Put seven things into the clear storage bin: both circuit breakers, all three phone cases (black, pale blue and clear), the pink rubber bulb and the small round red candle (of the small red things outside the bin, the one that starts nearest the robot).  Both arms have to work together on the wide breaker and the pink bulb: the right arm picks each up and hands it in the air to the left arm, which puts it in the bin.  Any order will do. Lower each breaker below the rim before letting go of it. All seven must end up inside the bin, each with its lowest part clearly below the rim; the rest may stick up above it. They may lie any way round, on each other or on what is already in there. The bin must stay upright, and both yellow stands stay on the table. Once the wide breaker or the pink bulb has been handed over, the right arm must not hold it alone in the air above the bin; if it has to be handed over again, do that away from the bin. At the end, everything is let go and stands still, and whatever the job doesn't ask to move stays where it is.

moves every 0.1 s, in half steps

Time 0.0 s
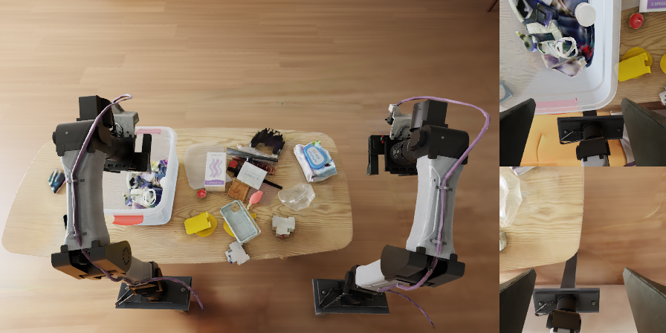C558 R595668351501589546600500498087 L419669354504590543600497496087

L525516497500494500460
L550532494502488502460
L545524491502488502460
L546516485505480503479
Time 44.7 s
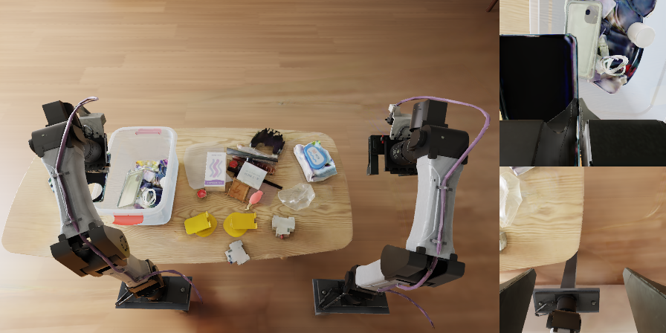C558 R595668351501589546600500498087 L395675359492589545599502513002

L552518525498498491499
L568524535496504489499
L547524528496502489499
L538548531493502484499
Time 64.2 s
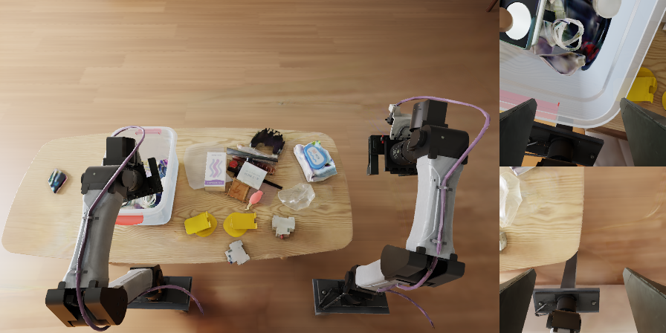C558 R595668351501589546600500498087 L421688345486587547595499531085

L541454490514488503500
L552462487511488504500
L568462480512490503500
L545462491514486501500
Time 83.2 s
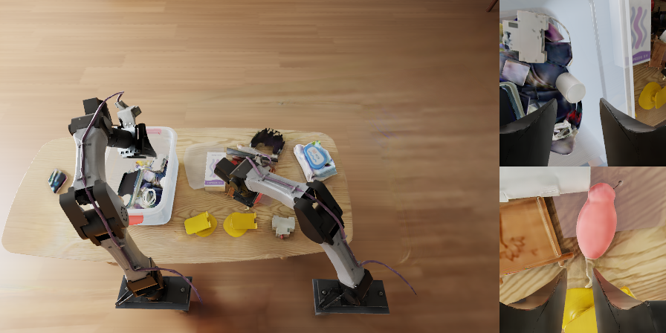C558 R498736358516593532586502450025 L417692384543579545590460485043

R515522487495498495500 L541440488498498491500
R517522485493500492500 L560446476492498490500
R517522485493500492500 L574438469490498490500
R517522485493500492500 L555440481497498493500
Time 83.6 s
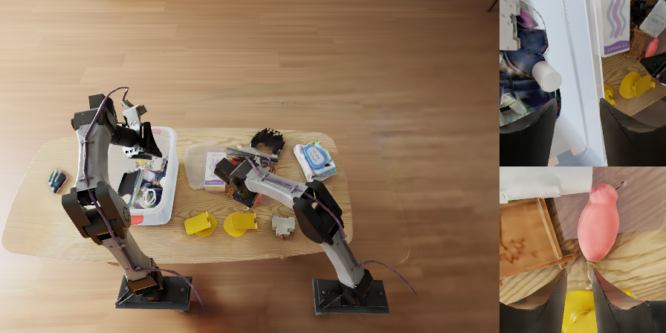C558 R498737359516593532586502450025 L424689380547580538588454488043

R517518487493498494500 L559442480499498494500
R517516487495498495500 L571444472500498492500
R517516487495498495500 L590442464496500491500
R515512489495500495500 L566446467500500492500
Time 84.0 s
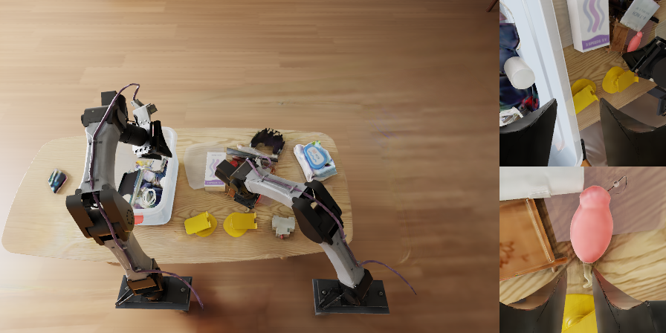C558 R500738357518594530586500450025 L434685377550580533586451488043

R508504493 L566464467496500491500
R505502497 L570480470492502488500
L577488467490504488500
L572486470492504488500
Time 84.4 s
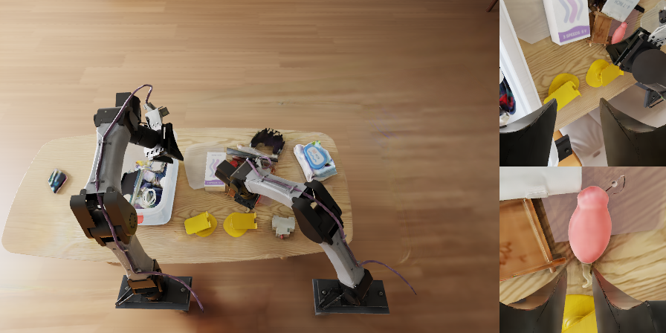C558 R500738357518594530586500450024 L444686374555579527584446490043

L558484476496502489500
L549482480498502491500
L543480481498502491500
L537480481500500492500
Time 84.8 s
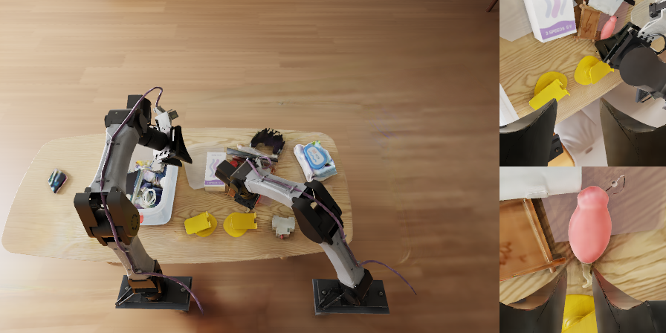C558 R500738357518594530586500450024 L450687373558578523581443490043

L532482484499500494500
L530482484
L530480484501502494500
L530482484501502494500
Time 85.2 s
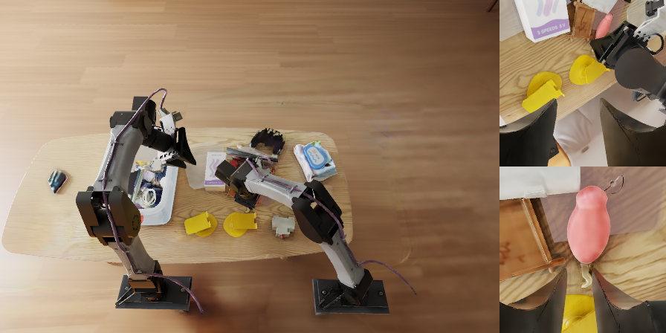C558 R500739357518594530586499450024 L453689372559578521580441491043

L526480485
L521478486
L515476487
L513474488
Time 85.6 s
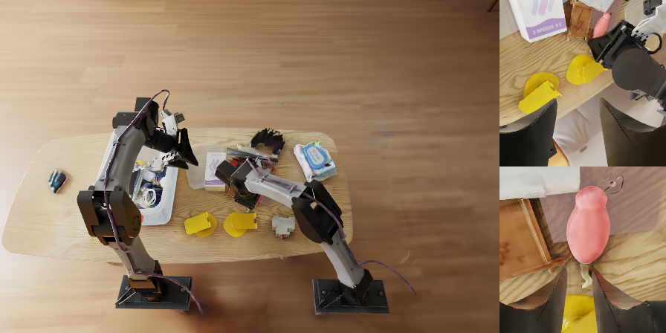C558 R500739357519594530586499450024 L454689372560577520580440491043

L513474488
L513474488
L510476490
L506484493
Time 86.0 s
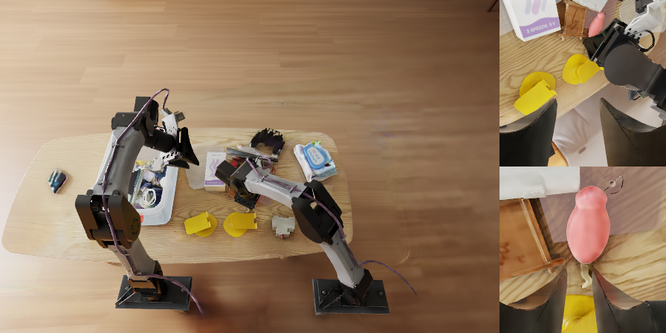C558 R500739357519594530586499450024 L456686370561576521579440490043

L502494498
hold
hold
hold
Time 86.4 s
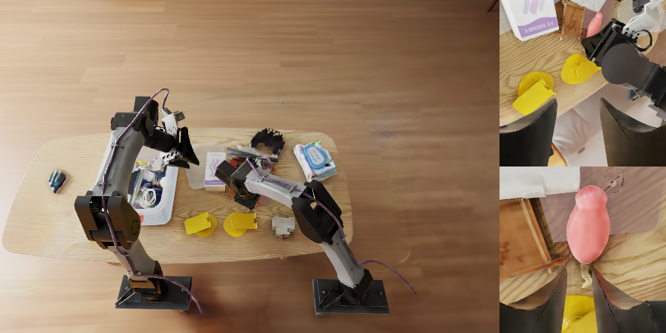C558 R500739357519594530586499450024 L456686370561576522579440490043

R500500500500500500476
R500500500500500500476
R500500500500500500490
hold
